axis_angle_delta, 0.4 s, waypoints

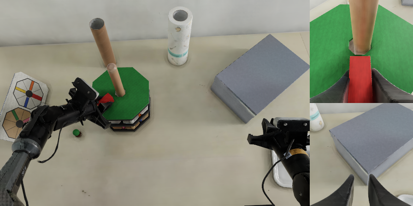R 265 -306 211, 81 -3 -59, -6 -100 -3, 17. L 374 175 173, 51 -53 -68, -72 -69 0, 22. Camera 70 22 865, 39 0 -92, -5 -100 -2

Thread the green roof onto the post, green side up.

right position: 0.0 0.0 0.0; gripper: 1.7
left position: 0.0 0.0 -0.1; rotation: -0.56 -0.74 0.38 0.1; gripper: 4.6
